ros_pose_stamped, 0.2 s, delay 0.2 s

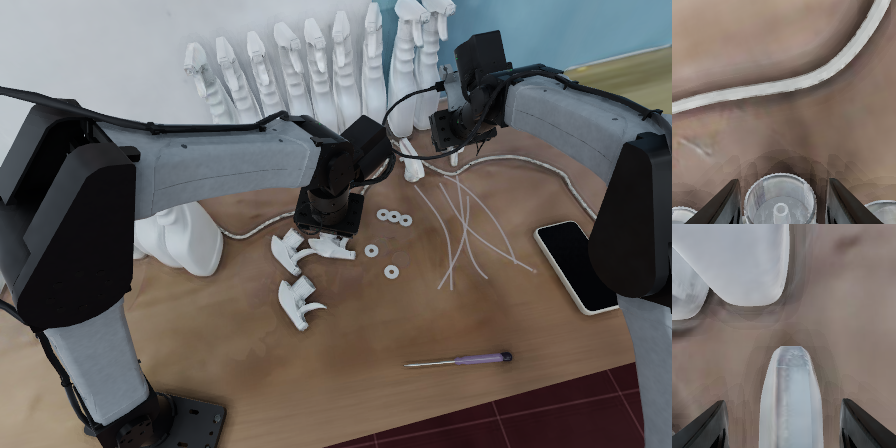R 570 -85 40, 52 19 -84, 36 -93 1, 54. L 344 115 27, 20 13 -97, -2 -99 -14, 43. Camera 42 -1 552, 50 17 -85, 18 -98 -9
right_pose: {position: {x: 0.5701, y: -0.0849, z: 0.0403}, orientation: {x: -0.941, y: -0.180, z: -0.283, w: 0.047}}
right_gripper: {position: 0.0541}
left_pose: {position: {x: 0.3435, y: 0.1149, z: 0.0268}, orientation: {x: -0.992, y: 0.017, z: -0.101, w: 0.068}}
left_gripper: {position: 0.0430}

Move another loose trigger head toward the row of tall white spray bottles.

right_pose: {position: {x: 0.5700, y: -0.0841, z: 0.0383}, orientation: {x: -0.942, y: -0.178, z: -0.281, w: 0.052}}
right_gripper: {position: 0.0539}
left_pose: {position: {x: 0.3436, y: 0.1212, z: 0.0207}, orientation: {x: -0.991, y: 0.019, z: -0.097, w: 0.086}}
